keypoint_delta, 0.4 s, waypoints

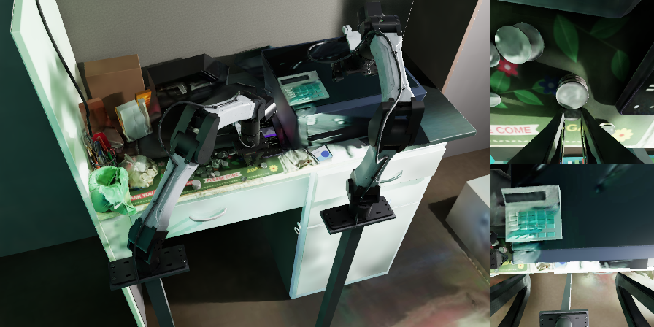R 304 800 1068, -11 89 44, 97 0 25, 98. L 15 1087 994, 0 100 -1, 94 0 35, 20. Camera 1102, 0 74 67, 100 0 0

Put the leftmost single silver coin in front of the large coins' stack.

R500500500 L498504501510501502486499493
